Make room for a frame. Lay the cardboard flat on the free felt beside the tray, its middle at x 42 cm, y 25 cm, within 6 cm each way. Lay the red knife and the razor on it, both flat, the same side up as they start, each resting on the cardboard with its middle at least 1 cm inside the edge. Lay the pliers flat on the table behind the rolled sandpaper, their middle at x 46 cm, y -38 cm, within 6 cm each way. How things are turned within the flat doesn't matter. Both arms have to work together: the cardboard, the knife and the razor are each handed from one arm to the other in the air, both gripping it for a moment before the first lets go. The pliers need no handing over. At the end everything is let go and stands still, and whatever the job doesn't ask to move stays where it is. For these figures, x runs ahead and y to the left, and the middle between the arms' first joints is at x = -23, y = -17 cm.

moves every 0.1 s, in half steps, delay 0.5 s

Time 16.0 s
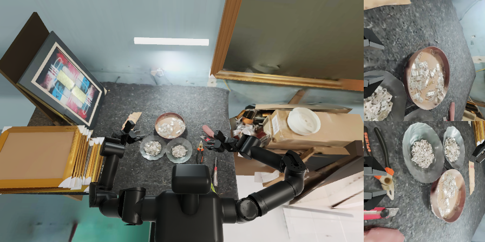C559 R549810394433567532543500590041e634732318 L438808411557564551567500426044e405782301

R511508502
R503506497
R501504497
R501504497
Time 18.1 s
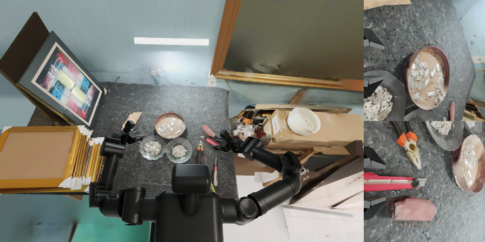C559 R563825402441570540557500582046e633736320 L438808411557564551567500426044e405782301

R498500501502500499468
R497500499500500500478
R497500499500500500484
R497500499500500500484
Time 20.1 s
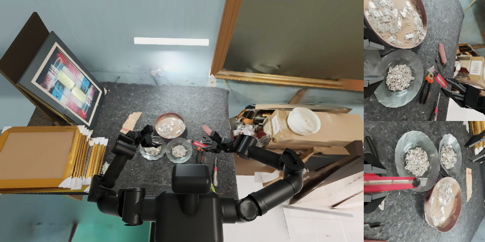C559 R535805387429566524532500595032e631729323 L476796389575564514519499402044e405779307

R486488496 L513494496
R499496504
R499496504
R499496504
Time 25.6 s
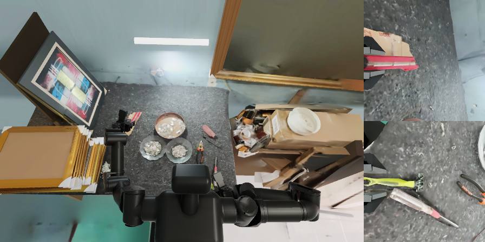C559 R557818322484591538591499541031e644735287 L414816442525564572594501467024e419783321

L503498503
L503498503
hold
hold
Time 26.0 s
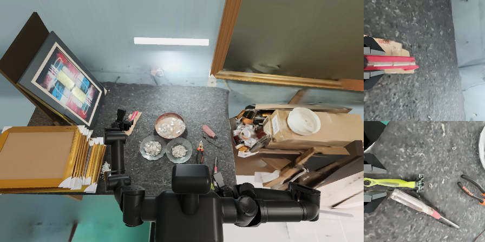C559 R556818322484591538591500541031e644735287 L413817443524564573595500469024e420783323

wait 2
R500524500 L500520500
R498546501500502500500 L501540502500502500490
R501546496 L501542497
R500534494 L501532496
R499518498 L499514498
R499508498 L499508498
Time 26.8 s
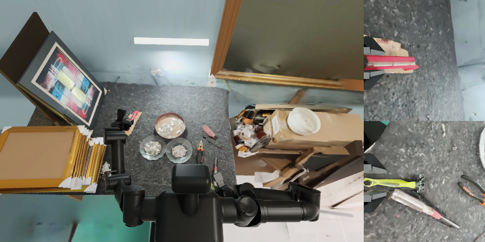C559 R556819322483591539591499541031e643736289 L413817444524563574595500468024e421783323

hold
hold
hold
hold
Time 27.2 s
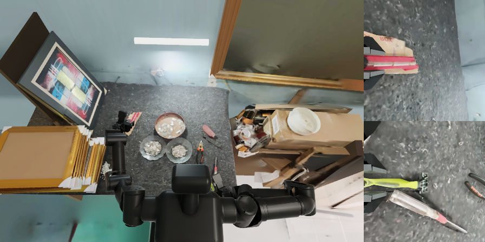C559 R556826322484591538591499540031e643738293 L413823444525563573595500468024e421783323

hold
R500500500500500500469 L500502500498500501516
R500500500500500500469 L500502500498500501516
R500500500500500500481 L500498500500500500513
R502500499500502500488
R502500499500502500489
R502500499500500500489
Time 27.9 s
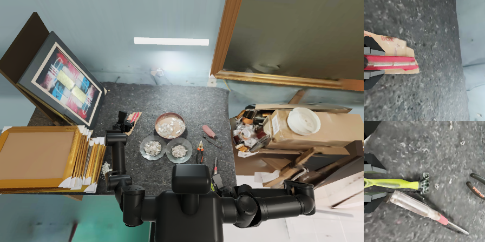C559 R556826322484591538591500540020e642738293 L413823444525564573595500468026e421783323

hold
hold
hold
hold
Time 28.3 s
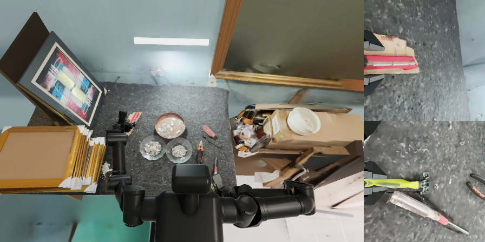C559 R556826322484591538592500540013e643738293 L414823444525564573595500468039e422783323

R499482503 L498476494
R497466505503500501490 L498452488
R484452527508494506490 L524442471501512504493
R474450536511486507490 L552450453499524504493
R454456564514472510490 L580464437497536505495
R440464579515462512490 L596472427496544506500
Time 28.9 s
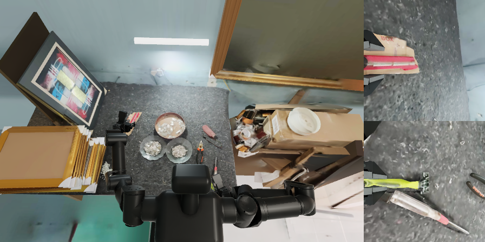C559 R557826321484592536592500540013e643738292 L414822443525564572595500468039e421783322

R438468593516458511490 L602476421496546508500
R438468591515456512490 L604476420496544508500
R438468591512458511490 L604476420496544508500
R438468591511458509490 L604474420496546508500
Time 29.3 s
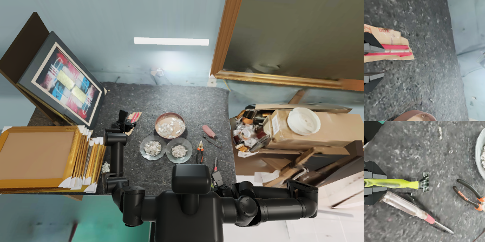C559 R551817326475589538587503550013e642735294 L423810435535565568589501454033e416784317

R437468589511458507490 L603472423496546506500
R439468588511458507490 L603472423496544506500
R438468586508458506490 L601470425498544507500
R438470586508458504490 L603468425498546507500
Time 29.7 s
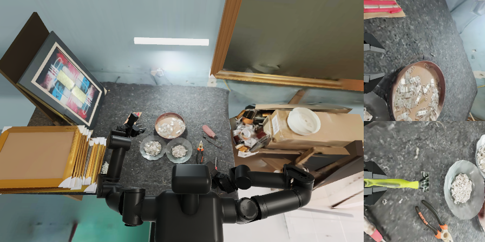C559 R539812343456583534566505575013e638732309 L444804419552568552569503428033e410782312

R439470582510460503490 L603468425497546505500
R442472577508462504490 L605466424497546505500
R452476558505470503490 L601466425498546507500
R465482546505480503490 L600466428498544507500
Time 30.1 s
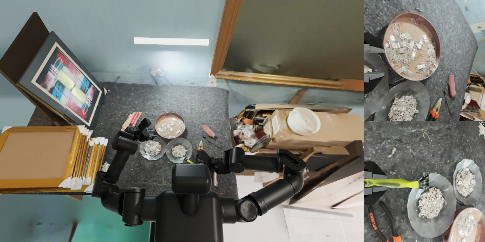C559 R526807359443579521540504592013e630727325 L465799403562572531542503409033e407779312

R480488522503490501490 L581472445499534504500
R492492509 L564476459501526502500
R496494501 L533488480501514502500
R496496501 L513494494
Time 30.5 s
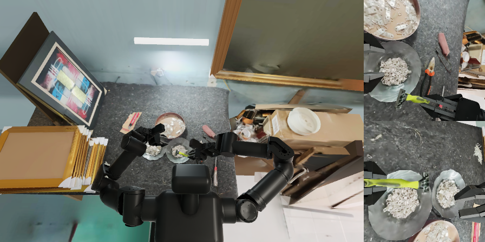C559 R516803373438578508514501599013e621724336 L486793386566575507510501401033e408776319

R496496499
R496496499
R496496499
R497498499
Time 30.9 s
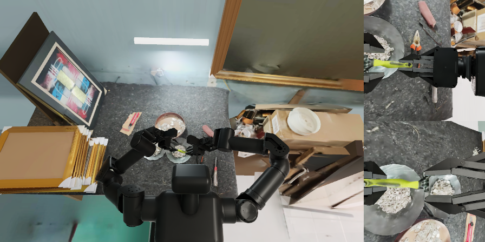C559 R514802376438578506510500600013e617723339 L499788377564576494492500400033e411773326

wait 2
L511524501
L522546501499498498500
L518550496
L509538495
L502520499500498500467
L502508499500500500467
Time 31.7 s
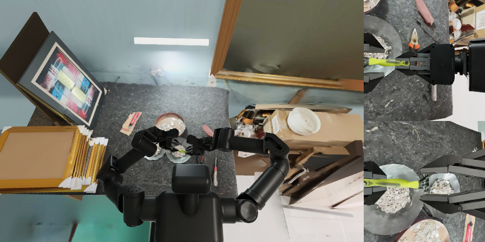C559 R513801376437578506509500600013e617723339 L500789378564577495492501400033e412774326

L502500499500500500479
L502500499500500500485
L502500499500500500485
L502500499502500499485
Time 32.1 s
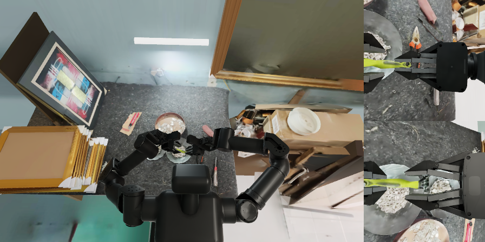C559 R513801376437578506509500600013e617723339 L502797378565576495493500400020e413777324

hold
hold
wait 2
R498498501501500502524
R498498501501500502524
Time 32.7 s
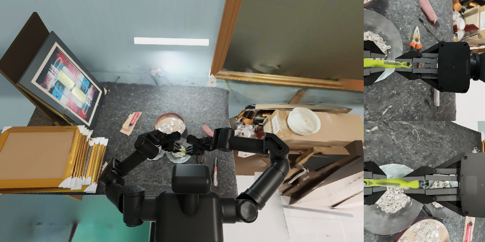C559 R513801376437578506510500600013e617723339 L502797378564576496493500400015e413777324

R516482499500500500519 L468500506
R534468499500502500505 L439500514500496500490
R537478511504524501523 L399506545501472497490
R535498516504544501523 L378510564502454493490
R531516511501552502515 L368514570503446490490
R529524511501556502500 L368514570503444490490
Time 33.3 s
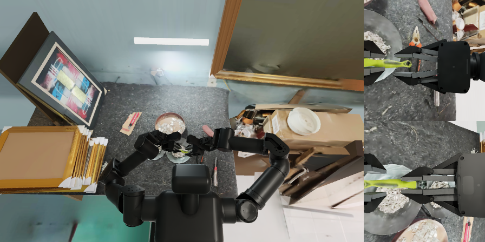C559 R514800375437577505509501600034e619722338 L501796377565576495491501400015e412777321

R528528507501556502500 L369514570503444490490
R526528508501556504500 L369514570503444490490
R526530508501556504500 L371514569502444489490
R527532506501556504500 L370512571504442488490
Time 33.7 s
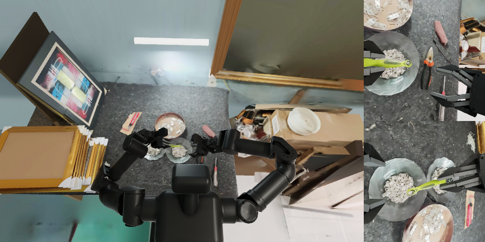C559 R521798378440576525535498594057e624723333 L479797390567572516518504402015e406778312

R527534504501556502500 L374518570504446488490
R528536501499556503500 L375524568504450488490
R523534501499554504500 L379534566503456490490
R523536501499554504500 L381540566504460492490
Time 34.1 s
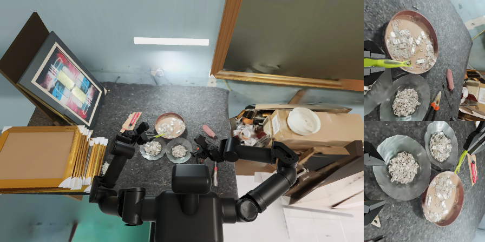C559 R526802382454574550571496570057e626730330 L453799405560567544555506417015e406782304

R522536501499554503500 L383550565504466492490
R523534505499554503500 L386558562504468492490
R518528502501544502500 L407550549502474493490
R513524500501532502500 L433538538500482494490
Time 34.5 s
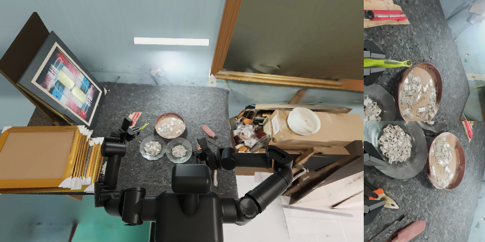C559 R533807385478571567594497534057e624739331 L427804419544561566582503442015e411786304

R506514500501516502500 L463516523501492497490
R503506501 L488502508
R503502501 L498496501
R503502501
